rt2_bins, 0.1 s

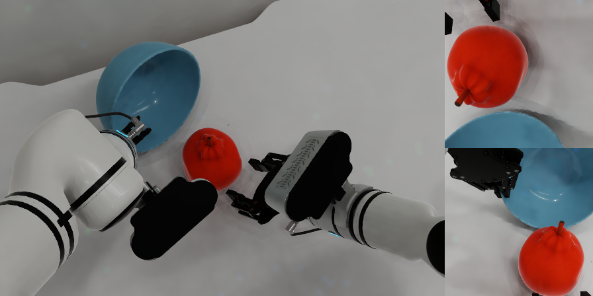R 425 -66 36, 65 36 -67, 55 -83 8, 46. L 519 70 65, 51 -10 -85, -29 91 -29, 6. Camera 134 84 801, 41 -16 -90, -37 -93 0

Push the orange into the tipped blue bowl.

0 127 130 127 136 131 121 71 128 128 128 128 128 128 255
